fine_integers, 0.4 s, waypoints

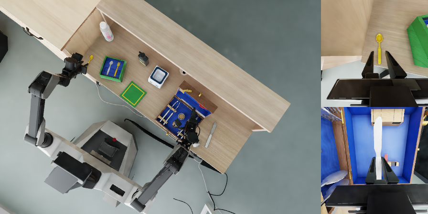R 579 -332 156, 93 37 -5, 6 0 100, 14. L 498 395 48, 68 10 -73, 12 -99 -2, 30. Camera 355 -239 1499, 10 6 -99, 51 -86 0
57872,-33180,15601,10539,15246,14686,1447,49824,39539,4792,-28547,-1552,-11324,2976

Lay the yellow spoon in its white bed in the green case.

60000,-32840,15401,10751,15058,14568,0,49926,39367,2192,-28541,-1558,-11324,3112
